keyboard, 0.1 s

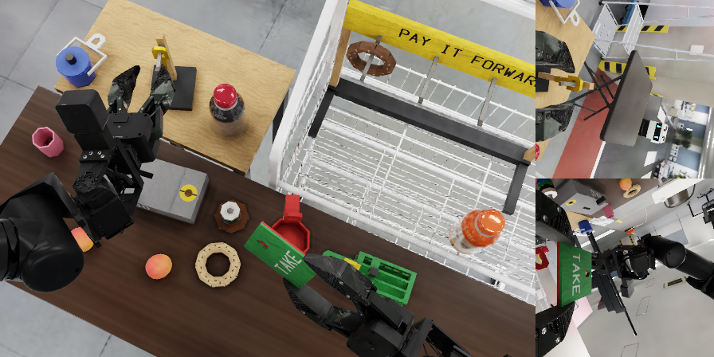R 33 759 111, -80 -14 58, 33 -92 23, 72. L -183 809 421, 10 35 93, 98 -17 -4, 37. Camera 985, 0 96 29, 100 0 0

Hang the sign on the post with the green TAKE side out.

R> a24 f3 w10 i2 e1 j3 x14 L> a7 r4 s18 i2 e1 l6 z11
